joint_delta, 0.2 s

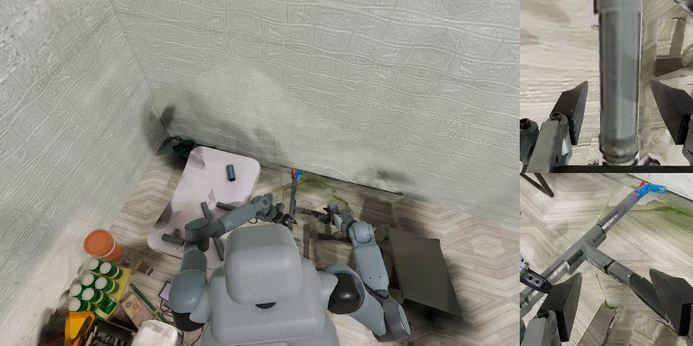R joints -82 56 39 97 23 -30 -32, 444 -322 -60, 65 37 -66, 39 -91 -13, 59. L joints 13 -85 61 -50 -126 37 -19, 432 -188 -179, -7 -57 -82, -8 -82 57, 54. Camera -124 7 1359, 50 -3 -86, -10 -99 -2

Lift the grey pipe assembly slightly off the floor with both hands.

R566538478472552425552501 L487501525499487493508499
